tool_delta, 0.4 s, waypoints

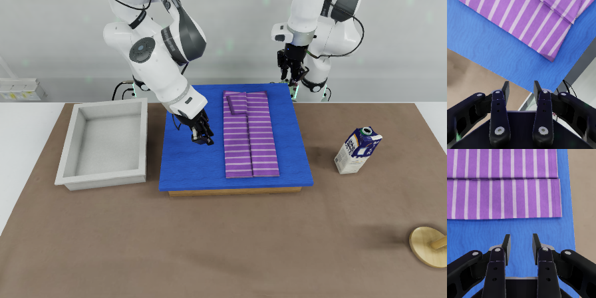R -38 676 527, 41 91 0, 1 -1 -100, 32. L 245 673 798, 0 100 0, -54 0 84, 42. Camera 882, 1 81 58, 100 -1 0

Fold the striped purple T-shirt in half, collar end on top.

R495498504501500499501 L500501503500501501499
